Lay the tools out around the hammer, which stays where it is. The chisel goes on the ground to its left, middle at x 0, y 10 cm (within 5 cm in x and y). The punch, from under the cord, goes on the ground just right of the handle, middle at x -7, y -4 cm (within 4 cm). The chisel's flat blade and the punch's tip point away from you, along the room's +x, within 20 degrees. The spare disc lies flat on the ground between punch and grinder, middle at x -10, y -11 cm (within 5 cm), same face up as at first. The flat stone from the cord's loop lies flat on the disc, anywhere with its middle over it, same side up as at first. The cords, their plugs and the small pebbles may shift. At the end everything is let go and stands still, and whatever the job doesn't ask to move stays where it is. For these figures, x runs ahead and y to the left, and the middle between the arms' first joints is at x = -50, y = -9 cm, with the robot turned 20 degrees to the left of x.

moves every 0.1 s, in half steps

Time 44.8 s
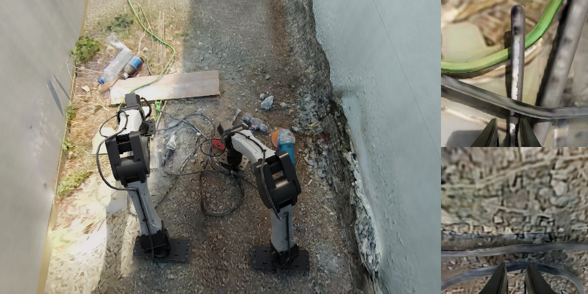C562 R520743353499599490592497461015 L427747396495596527599503510017

R509398509 L506524497
R514432496 L506526497
R513456492 L506526497
R513468494 L506524497
R510470501505500503500 L503520493
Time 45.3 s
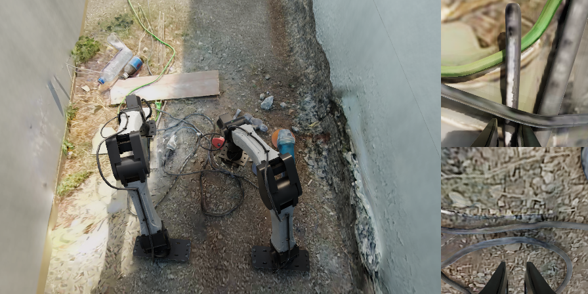C562 R520736352500599488592496461015 L428749397496596528599501510017

R509470505507500503500 L501510496
R507470507509500505500 L501508494
R505474507508500503500 L501508494
R503482506507500503500 L501508494
R501494504 L501508494
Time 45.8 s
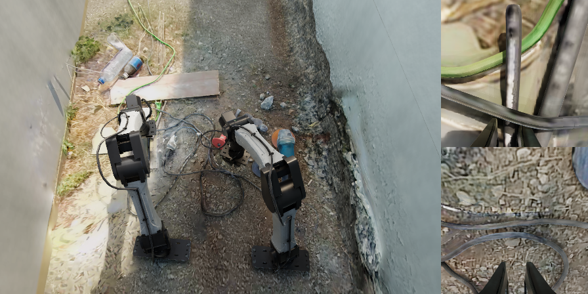C562 R521732353498600491592499461015 L428749397496596528599501511017

L501508494
L499508494
L499508494
L499508494
L501508494
L501508494498500500483
L501506494498500500483
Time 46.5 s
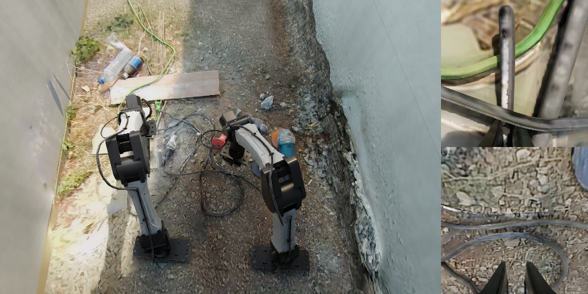C562 R521732353498600491592499461015 L428749397496596529599501511010

L501508492496500501490
L501508492496500501490
L499508492496500501490
R513492492 L499502494
R528480484 L502496498
R556458466 L506492497
R578438449 L508490499
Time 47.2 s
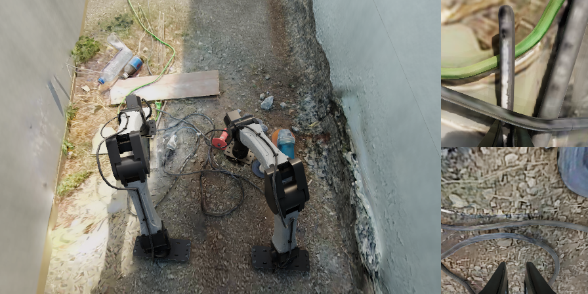C562 R526729352497600492592500460015 L428749397496596529599501511010

R596432434502494498500 L510490499
R603438429505488495500 L514492498
R609462426511476492500 L520492497
R614480431518466487500 L524492497
R616490437526460484500 L528492496
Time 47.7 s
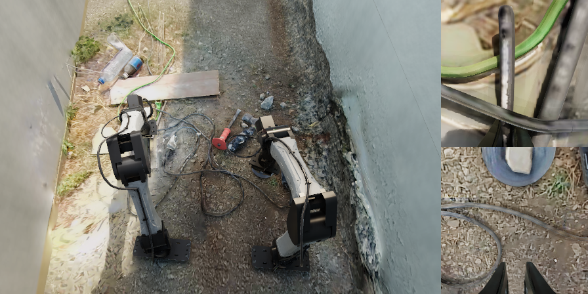C562 R548718339498600500594502466015 L428749397493596528599503513010

R618492449532456485500 L532494496
R612492460534454485500 L535494493
R605494469534454485500 L541494492499504494490
R578498479526458486500 L545496492499506494490
R555500488521462489500 L550496493499506492490
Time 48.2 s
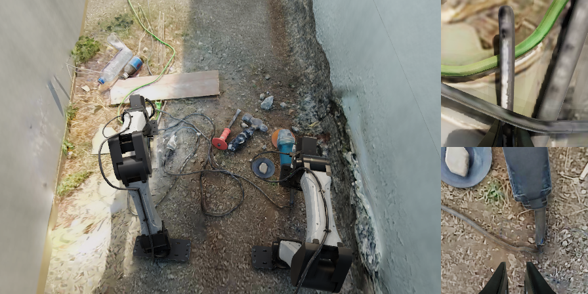C562 R570716329503598518599500483015 L428749397489595528599507514010

R524504501513470492500 L548496493499506490490
R505506505508478497500 L545496492496506488490
R497506507506486499500 L543496492496506488490
R497506505504492499500 L543496492498506488490
R496506503 L541496492498506488490
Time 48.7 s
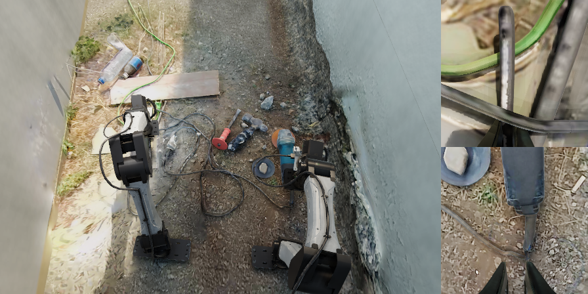C562 R572716329503598522600498494015 L429749397488595529599508514010

R496506503 L541496492498506486490
R496504503 L541496492496506486490
L541496492496506486490
L543496492496506486490
L541496492496506486490
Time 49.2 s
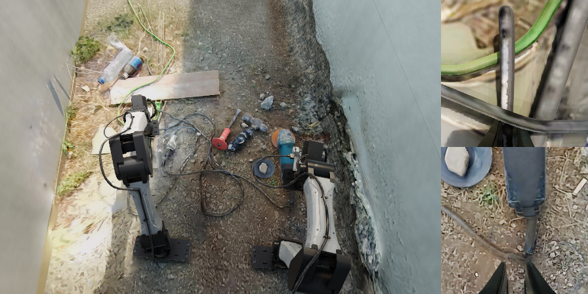C562 R572716329503597523600498494015 L430749397489595529599507514010

L539496492496506488490
L527494492497506490490
L515494492497504494490
L505494493
L503494493
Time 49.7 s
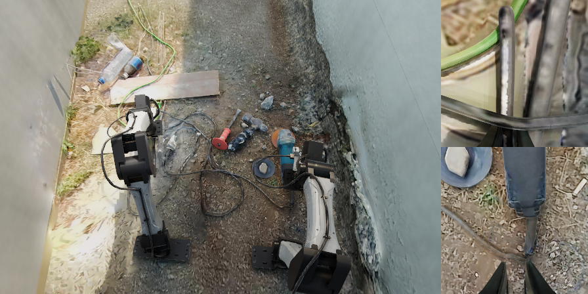C562 R572716329503597523600498494015 L434749397493596528599504512010

L503494493
L501494494
L499494494
L497494496
L495494497
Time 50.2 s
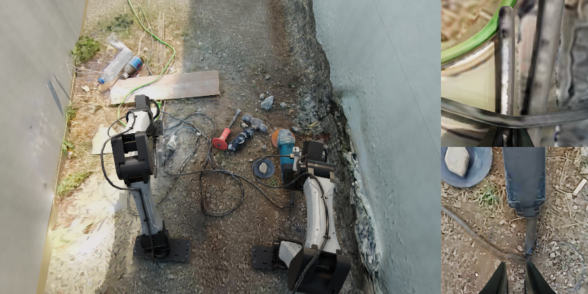C562 R572716329503597523600498494015 L435749397496596528599501511010

L494494499
L494494499
L494494499
L492494501
L492496501
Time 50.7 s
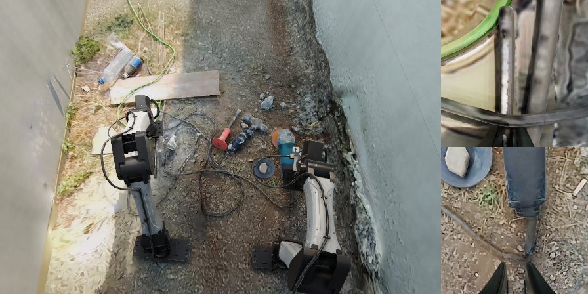C562 R572716329503597523600498494015 L435749396496596527599501511010

L492496503
L492496503
L492496503502498502526
L492496503502498502526
L493496505503498504520
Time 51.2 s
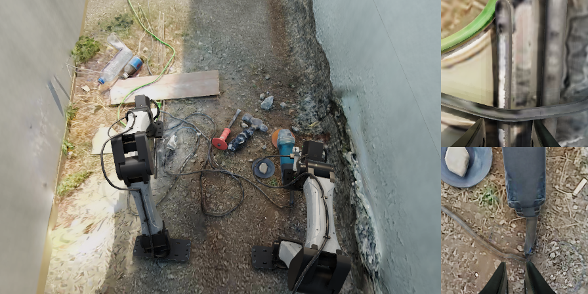C562 R572716329503597523600498494015 L436749395497597526599500510035

L491496509505498503500
L491496509505498503500
L491496509
L493480507
L497464505
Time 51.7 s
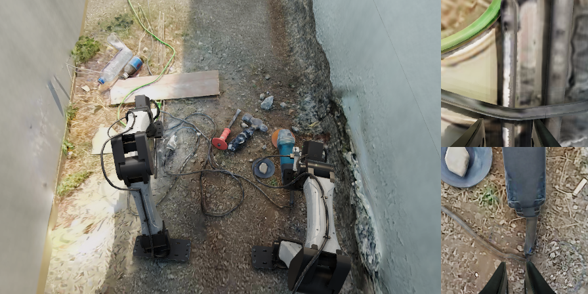C562 R572716329503597523600498494015 L435749395496597525599502511035

L500442502
L500418502506500499500
L502400512510500501500
L503392520512500500500
L512414541518504501500
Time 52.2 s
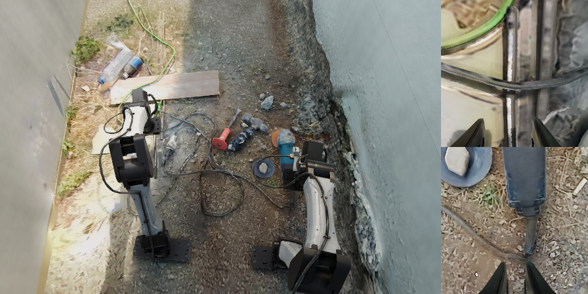C562 R572716329503597523600498494015 L435738394495597525599502511035

L519440560524508501500
L527468577528512500492
L533482592532514499492
L531494603534514499493
L526510601532514499500
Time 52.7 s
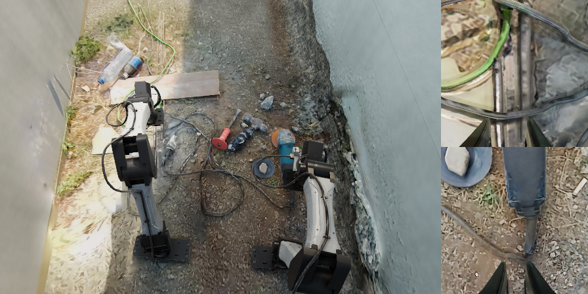C562 R572716329503597523600498494015 L438734404494593536600504506026

L522526586524510499500
L517528576518508497500
L515514563516506496500
L511500549516506496500
L511492537514506496500
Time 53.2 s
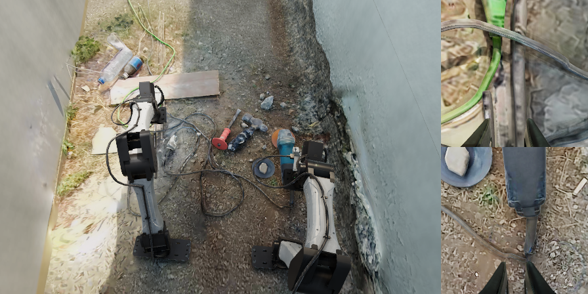C562 R572716329503597523600498494015 L439739410495592540600504504025

L513490535514506496500
L512492531512506496500
L512492531512504496500
L510494527510504497500
L509498519506504497500
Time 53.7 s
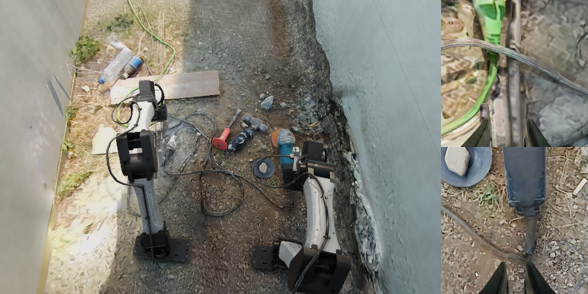C562 R572716329503597523600498494015 L440738414496590544600503503025

L505504509
L502506502
hold
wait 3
L499514508500498500500
L500526516500496500500
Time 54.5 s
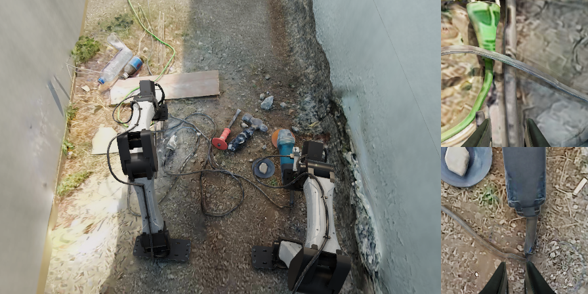C562 R572716329503597523600498494015 L440739415498589545600502502025

L502540526
L502548528500494502500
L499544522500492502500
L496536515502492502500
L493530511502492502500
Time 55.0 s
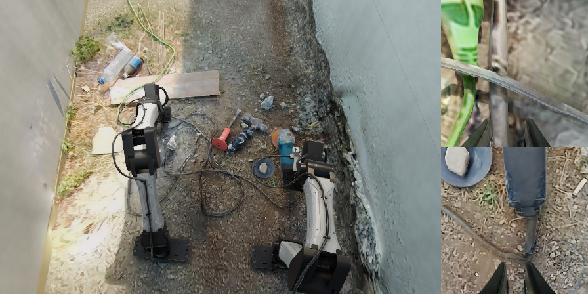C562 R572716329503597523600498494015 L442748419498590544600501502025

L491528509504494501500
L490524503502494502500
L492520497498494502500
L493518493496494501500
L493516491496494501500
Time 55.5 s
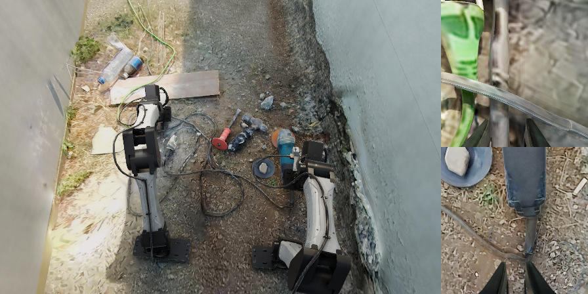C562 R572716329503597523600498494015 L442750421498589546600501502025

L493516491496494501500
L493512491496494501500
L493512491496494501500
L495512491
L495510493
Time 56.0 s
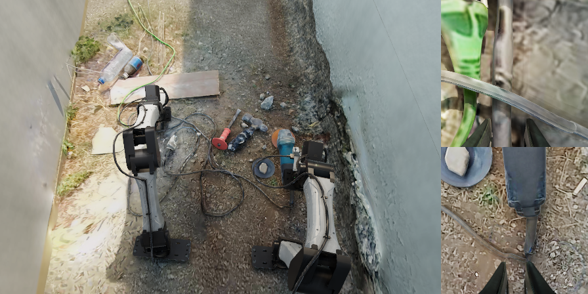C562 R572716329503597523600498494015 L441750421497589546600501504025

L497510490
L497510490
L497510490
L499510490
L499510490
L501510490
L499510490
L501510490
L501510490
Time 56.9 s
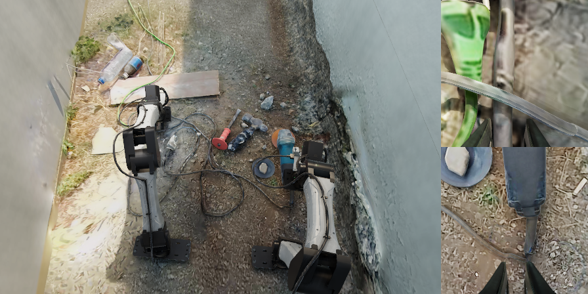C562 R572716329503597523600498494015 L441750421497588547600501505025

L501510490496500501474
L499510490496500501474
L501510490496500501486
L501510490494500501486
L501510490494500501486
L500504486492498499490
L499496482490498499490
L499490480488496500490
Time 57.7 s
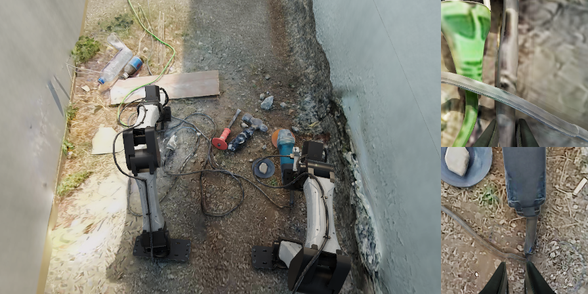C562 R572716329503597523600498494015 L441750421496588547600502505015

L501484476484494500490
L501476465482492499490
L503470461482492499490
L506464445482490499490
L508456426480490499490
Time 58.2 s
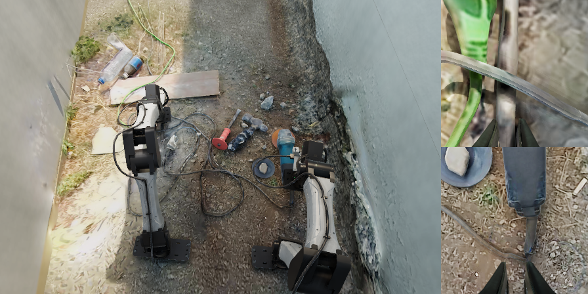C562 R572716329503597523600498494015 L441750417495591540600502509015

L508448410475492497490
L507440408475496497490
L504432415477506497490
L501424419477514497490
L493420424479526497490
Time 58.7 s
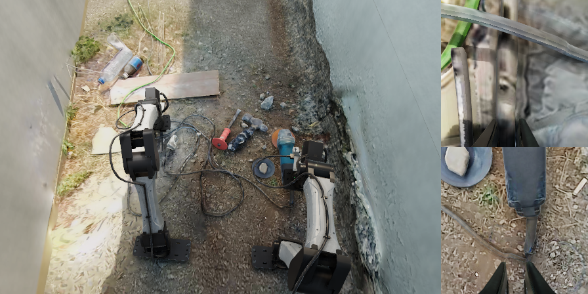C562 R572716329503597523600498494015 L442747401495597522600503508015

L486418427481536497490
L479418436486536498490
L478420447492536497490
L490424471499526496490
L499428490506518497490
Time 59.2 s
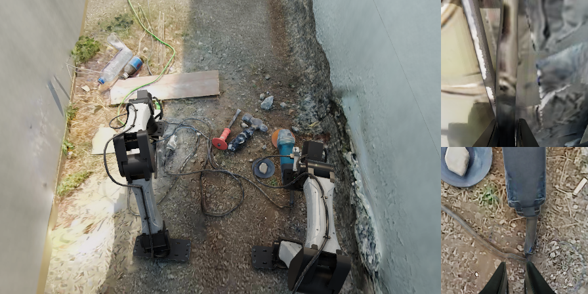C562 R572716329503597523600498494015 L437744389498600507600503491015

L505432505512512496490
L505432509514508496490
L506432511514506496490
L504432512514504496490
L503436518516504498490
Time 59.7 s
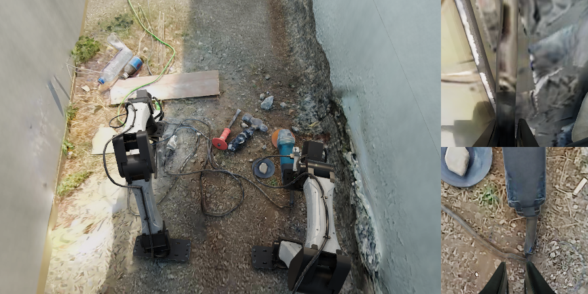C562 R572716329503597523600498494015 L438741387499600506599501487015

L499446522518502499490
L497466519514500500490
L498490512506498499490
L497506508
L499510506
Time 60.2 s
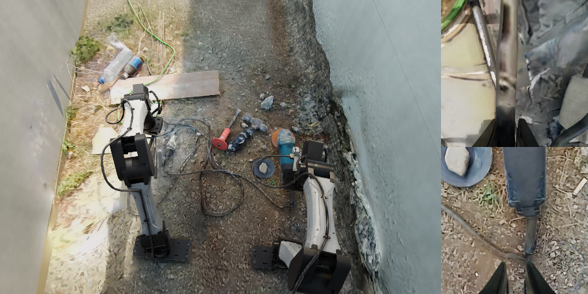C562 R572716329503597523600498494015 L438734389500599513599502486015

L499514504
L498514502
L498514502
L498514502
L498514502
L500512502
L500506502
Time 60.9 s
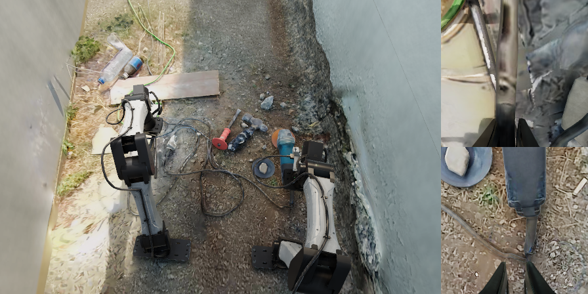C562 R572716329503597523600498494015 L438735390500599512599502487015

hold
hold
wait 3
L500494502508502499490
L501490504514504498490
L501482504526506496490
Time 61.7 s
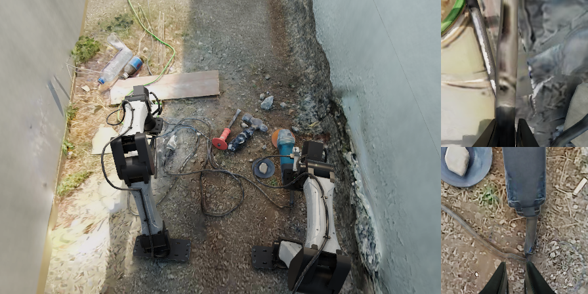C562 R572716329503597523600498494015 L438737390501599514599501487015

L501462506536508495490
L500440514550512495490
L500426526558514496490
L500428546564514495490
L501434563566516493490
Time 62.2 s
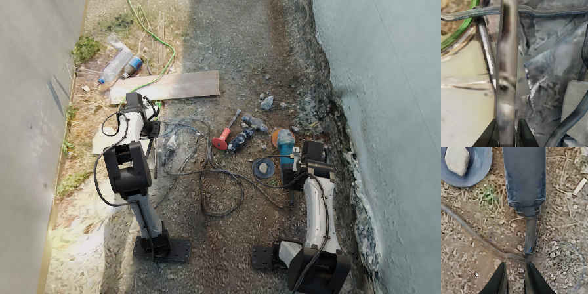C562 R572716329503597523600498494015 L437733390506593536599500485015

L501442579565516491490
L502442589565516491490
L505438592568516492490
L509434594568516492490
L511438595562516493490
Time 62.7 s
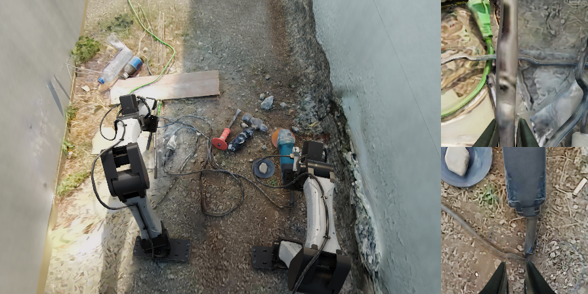C562 R572716329503597523600498494015 L436730402513578561598499480015

L512440599558514494490
L516450613548514493490
L518456625540514494490
L520450628534514497490
L523446618532512498490
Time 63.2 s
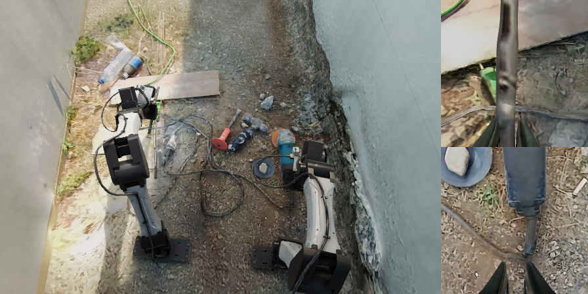C562 R572716329503597523600498494015 L435728421518565574597500476015

L529450591528512498490
L532460568522512497490
L526472543516510498490
L522478527514508498490
L520482515510506499490
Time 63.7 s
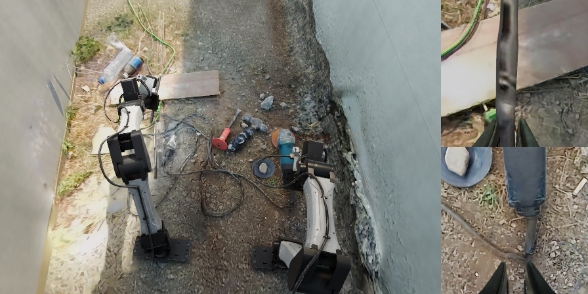C562 R572716329503597523600498494015 L436725430521560577596501474015

L520480513510506499490
L520480513510508499490
L520480513510508499490
L518482512510506499490
L512484510510504501490
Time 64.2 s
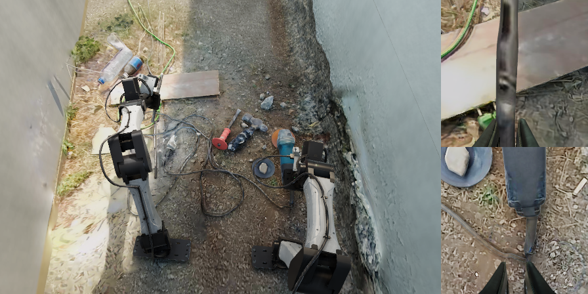C562 R572716329503597523600498494015 L439723431523558578596500471015

L505488509508502501490
L499492504
L496498501
hold
L498502498
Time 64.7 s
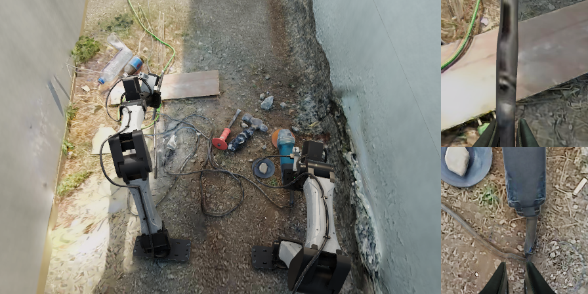C562 R572716329503597523600498494015 L439722433524556580596502471015

L497504496
L497504496
L497504496
L497504496
L497504496
L497504496
L498502498
L500500498
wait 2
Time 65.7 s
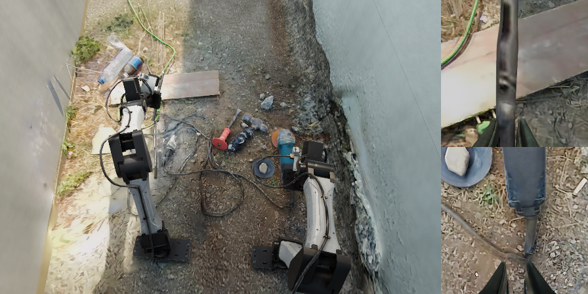C562 R572716329503597523600498494015 L439723432524556579596501471015

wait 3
L513492492494502503490
L528486482490502503490
L554476466481504507490
L578460453475506512490
L599440440472508514490
